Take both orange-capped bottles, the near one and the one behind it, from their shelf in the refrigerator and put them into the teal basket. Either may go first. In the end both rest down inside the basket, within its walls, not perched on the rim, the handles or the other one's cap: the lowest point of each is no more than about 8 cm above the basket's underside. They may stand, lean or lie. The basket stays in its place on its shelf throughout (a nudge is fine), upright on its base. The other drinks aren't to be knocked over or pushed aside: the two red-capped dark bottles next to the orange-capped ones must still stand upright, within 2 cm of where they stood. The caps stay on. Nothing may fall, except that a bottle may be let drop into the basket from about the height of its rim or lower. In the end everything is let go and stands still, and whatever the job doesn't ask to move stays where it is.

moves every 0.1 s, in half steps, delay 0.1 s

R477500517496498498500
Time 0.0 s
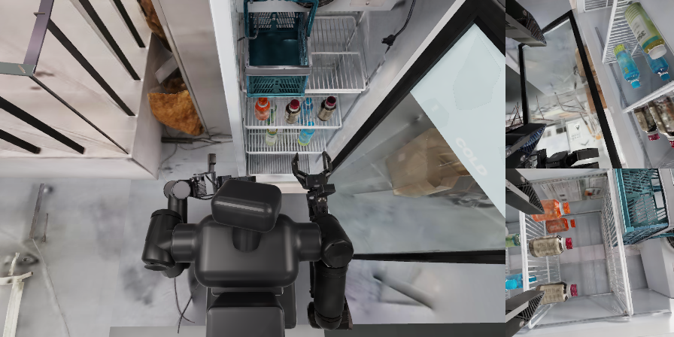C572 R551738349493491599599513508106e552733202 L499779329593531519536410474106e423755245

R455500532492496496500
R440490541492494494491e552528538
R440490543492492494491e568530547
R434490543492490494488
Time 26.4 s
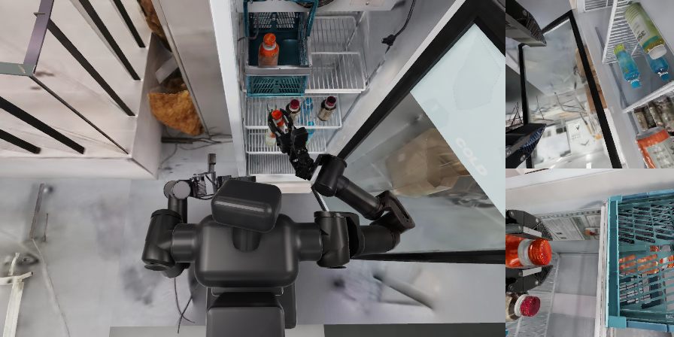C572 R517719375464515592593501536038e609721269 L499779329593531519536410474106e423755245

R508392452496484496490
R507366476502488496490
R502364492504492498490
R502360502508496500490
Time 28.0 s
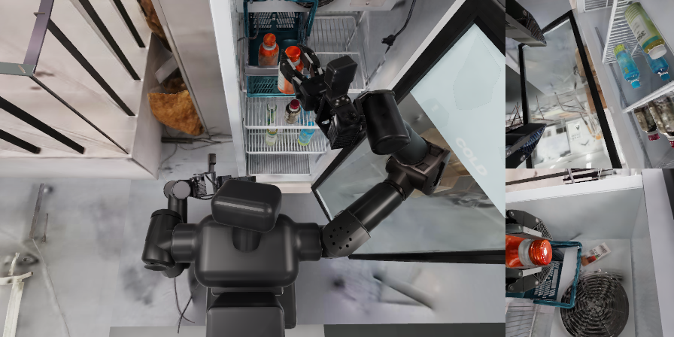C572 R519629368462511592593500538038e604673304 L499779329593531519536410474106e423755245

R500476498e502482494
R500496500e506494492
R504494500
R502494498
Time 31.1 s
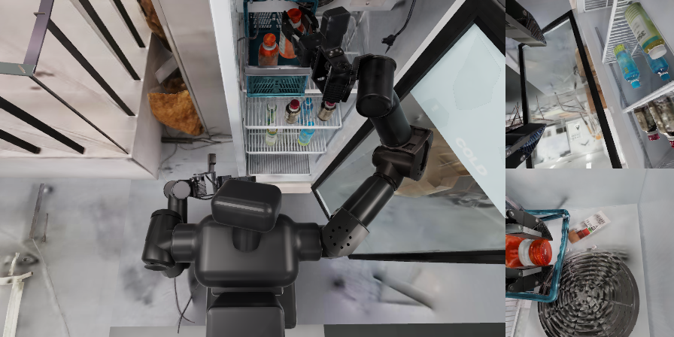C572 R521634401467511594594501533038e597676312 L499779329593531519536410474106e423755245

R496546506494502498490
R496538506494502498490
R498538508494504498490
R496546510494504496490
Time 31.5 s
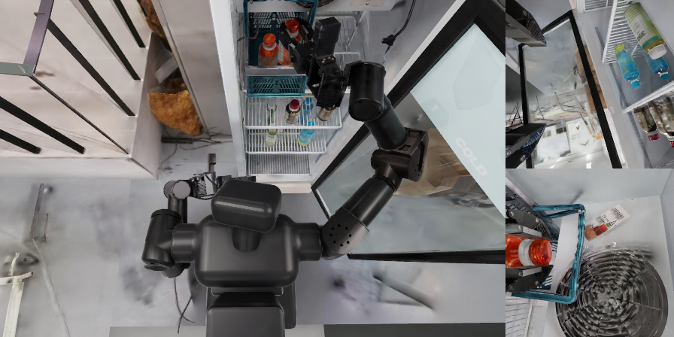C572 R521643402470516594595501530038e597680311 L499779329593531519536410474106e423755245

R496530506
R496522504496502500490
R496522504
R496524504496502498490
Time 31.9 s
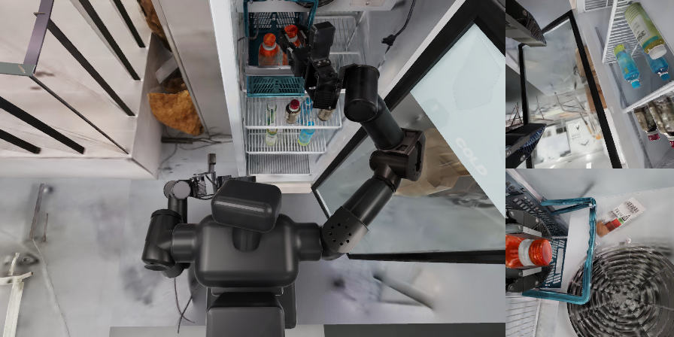C572 R522649403473518595596501527038e597682312 L499779329593531519536410474106e423755245

R494522504
R494518504
R494518504496500500490
R494520504e490510508
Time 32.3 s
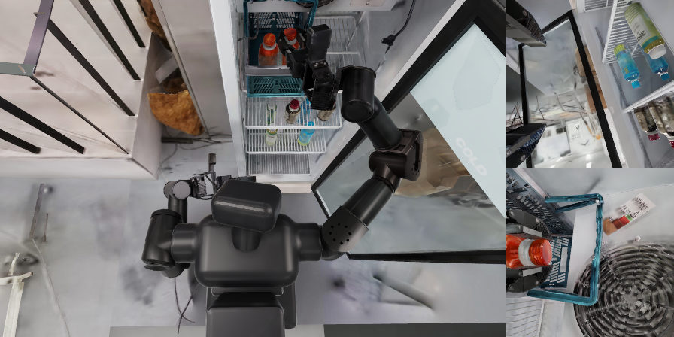C572 R522652404474520595597501526038e597683312 L499779329593531519536410474106e423755245

R496514504498502500490
R498508500
R496502498
R494500498
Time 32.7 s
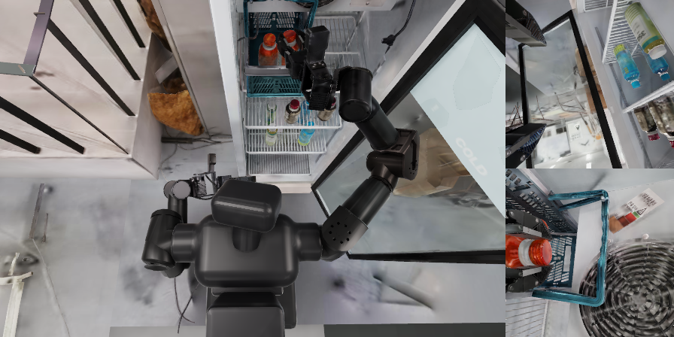C572 R522655405476521595597501524038e596685312 L499779329593531519536410474106e423755245

R494502498
R496502498
R496502498
R496500500
R496500500
hold
R496500498
R496500498
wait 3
R498500500500498500517
R498500500500500500517
R500500500500500498515
R498504500498500498506
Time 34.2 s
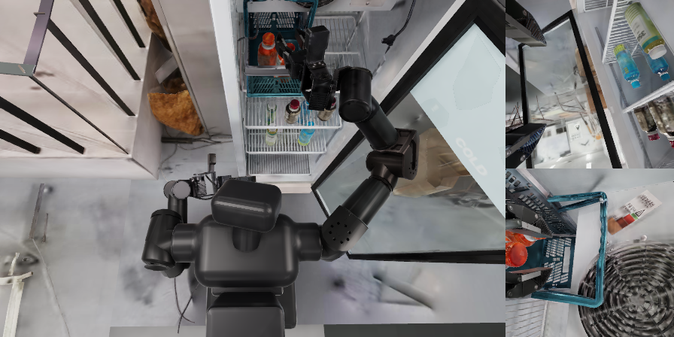C572 R521654405475521595597501525050e596685313 L499779329593531519536410474106e423755245

R500506500
R500508500
R500508502
R500508502
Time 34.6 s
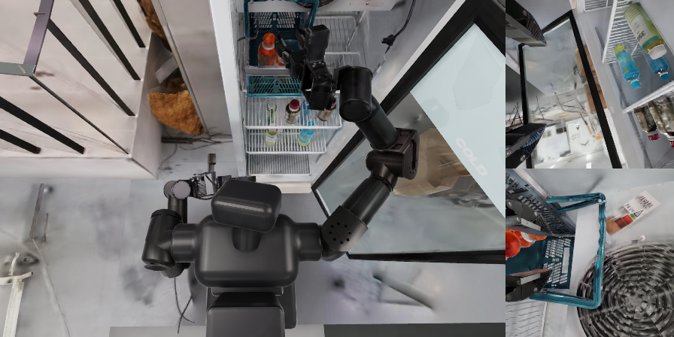C572 R521653405475521595597502525053e596684313 L499779329593531519536410474106e423755245

R503502480
R508494458500498498500
R509488443500496498500
R507490442500494498500
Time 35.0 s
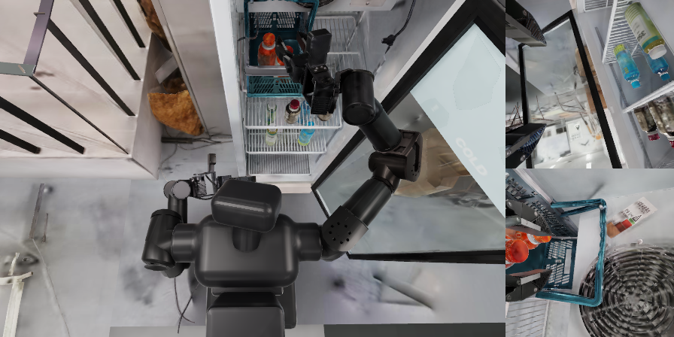C572 R522652399474522594597501526053e598684311 L499779329593531519536410474106e423755245

R499494442500492498500
R495496442500490498500
R491502442498488498500
R491504442498488498500
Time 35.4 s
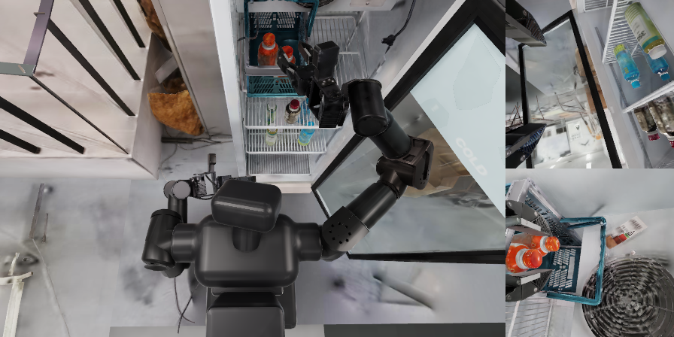C572 R521650387468522592595501532053e602682306 L499779329593531519536410474106e423755245

R496504466498494498500
R497504470498494498500
R494506466498494498500
R494502466500494498500
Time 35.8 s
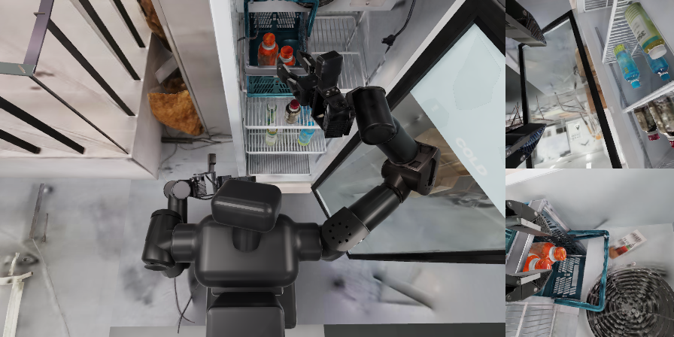C572 R520650379463523590593501538053e605682303 L499779329593531519536410474106e423755245

R497504480
R499504484500496498500
R497506482
R499506482498496498500
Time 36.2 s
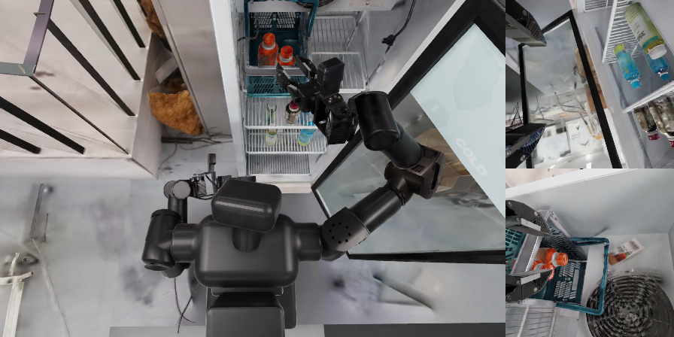C572 R519649374460522589591500541053e607681301 L499779329593531519536410474106e423755245

R497508486
R499506488
R497506486498496498500
R499504486
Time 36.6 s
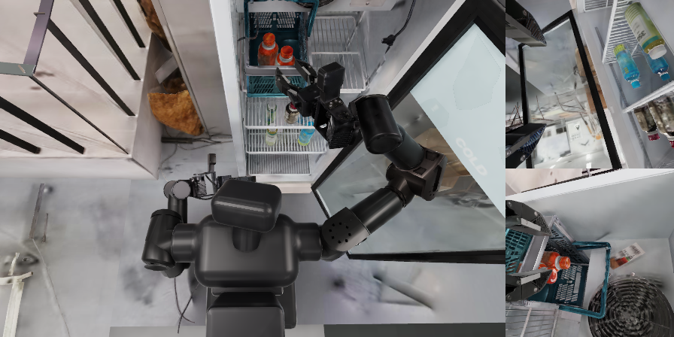C572 R518650371458523588590500543053e608681300 L499779329593531519536410474106e423755245

R502504492
R502504498
R502504500
R502504500
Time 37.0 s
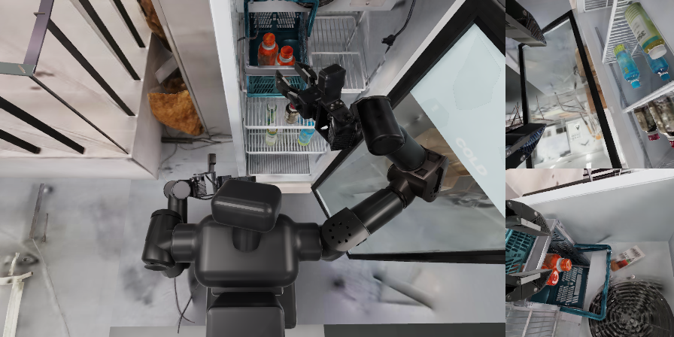C572 R518649369457524587590500544053e608681299 L499779329593531519536410474106e423755245

R502504502
R500504502
R500504500
R502506500
R500506502
R500506502
R500506502
R500506502
R500506502
R500506500
hold
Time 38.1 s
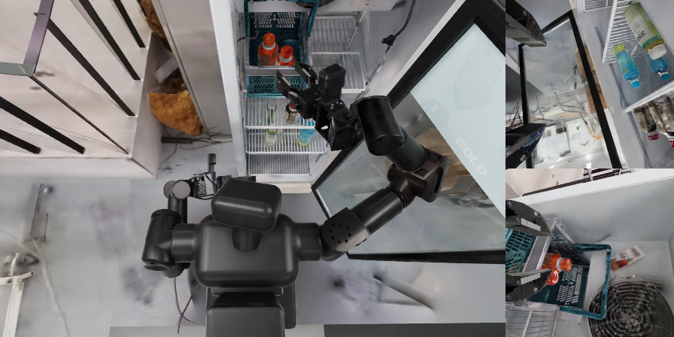C572 R518649370458524587590500544053e608681299 L499779329593531519536410474106e423755245

hold
hold
hold
hold
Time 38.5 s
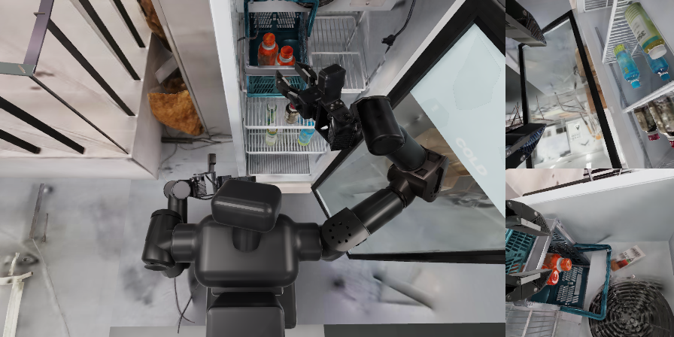C572 R518650369458524587590500544053e608681299 L499779329593531519536410474106e423755245

hold
hold
hold
hold
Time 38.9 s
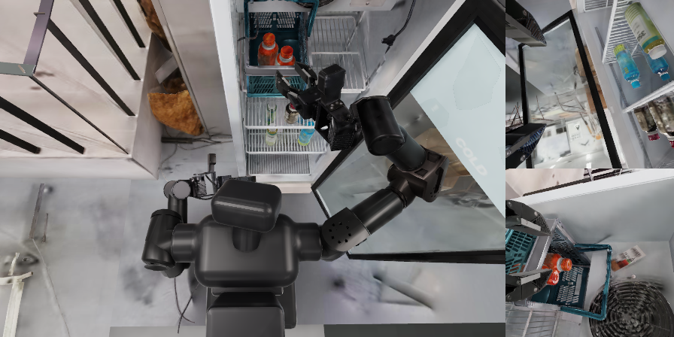C572 R518650369458524587590500544053e608681299 L499779329593531519536410474106e423755245

hold
hold
hold
hold
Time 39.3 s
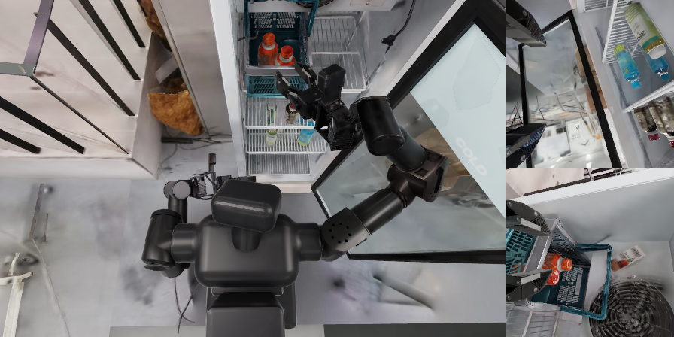C572 R518650369458524587590500544053e608681299 L499779329593531519536410474106e423755245

done
